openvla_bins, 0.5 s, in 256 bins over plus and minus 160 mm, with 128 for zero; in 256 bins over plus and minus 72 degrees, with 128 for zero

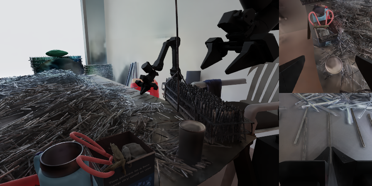R 16 0 1190, -48 83 -30, -72 -18 67, 1. L 194 -64 417, -72 69 -2, -27 -26 93, 86. Camera 332, 0 -96 -27

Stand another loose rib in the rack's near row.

130 83 117 128 128 128 0 128 128 128 128 128 128 255
